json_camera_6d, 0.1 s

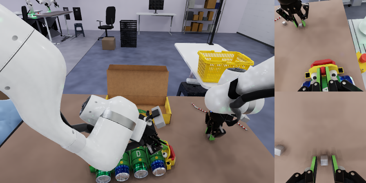R 355 210 748, -2 85 53, 6 53 -85, 36. L 101 212 604, 74 51 45, 13 54 -83, 14. Camera 595, 1 -84 -54
{"right": {"position": [0.355, 0.210, 0.748], "rotation": [0.998, -0.013, 0.058, 0.055, 0.530, -0.846], "gripper": 0.036}, "left": {"position": [0.101, 0.212, 0.604], "rotation": [0.664, -0.674, -0.325, 0.135, 0.535, -0.834], "gripper": 0.014}}

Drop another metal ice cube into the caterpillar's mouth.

{"right": {"position": [0.356, 0.210, 0.748], "rotation": [0.998, -0.023, 0.059, 0.062, 0.536, -0.842], "gripper": 0.000}, "left": {"position": [0.101, 0.212, 0.604], "rotation": [0.665, -0.674, -0.323, 0.135, 0.534, -0.835], "gripper": 0.000}}
